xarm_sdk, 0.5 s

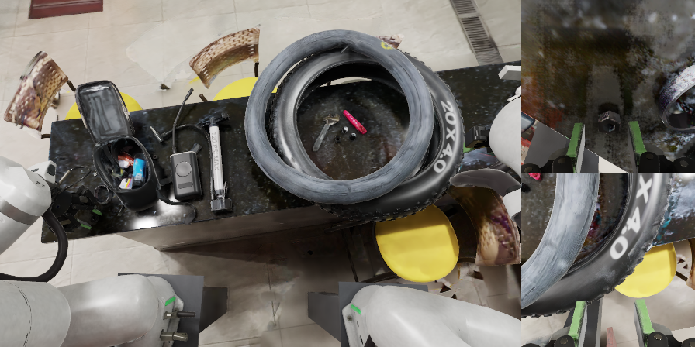R 356 -452 295, 17 0 -99, -1 -100 0, 44. L 222 501 24, -12 -23 -97, 87 -50 1, 41. Camera 67 -5 907, 33 3 -94, 4 -100 -1
right.set_servo_cartesian([355.7, -452.3, 294.8, 179.9, -9.6, -0.5])
right.set_gripper_position(416)
left.set_servo_cartesian([222.3, 500.5, 24.0, 179.2, 14.7, 59.8])
left.set_gripper_position(385)

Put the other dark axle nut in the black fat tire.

right.set_servo_cartesian([355.9, -452.3, 294.8, 180.0, -9.6, -0.5])
right.set_gripper_position(414)
left.set_servo_cartesian([225.0, 500.9, 15.2, 180.0, 14.0, 58.9])
left.set_gripper_position(384)
